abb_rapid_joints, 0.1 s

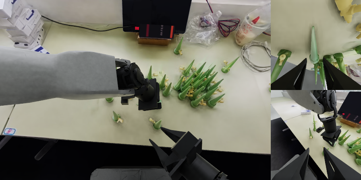R joints 41 -31 13 133 -7 -21 14, 306 -93 145, 66 59 -46, 66 -75 -1, 42. L joints 63 27 -106 -92 -134 -32 -17, 446 -117 32, 0 -50 -86, 100 -3 1, 46. Camera 263 -30 530, 43 -1 -91, -1 -100 0
T_ROB_R: MoveAbsJ [40.5,-31.0,12.6,132.7,-7.4,-21.4,14.1], vmax, fine, tool0;
T_ROB_R: g_MoveTo 41.8;
T_ROB_L: MoveAbsJ [63.4,27.2,-105.9,-92.3,-134.2,-32.1,-16.9], vmax, fine, tool0;
T_ROB_L: g_MoveTo 46.2;

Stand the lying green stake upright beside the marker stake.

T_ROB_R: g_MoveTo 43.7;
T_ROB_L: MoveAbsJ [62.9,26.8,-106.1,-91.4,-134.5,-31.3,-16.9], vmax, fine, tool0;
T_ROB_L: g_MoveTo 47.5;
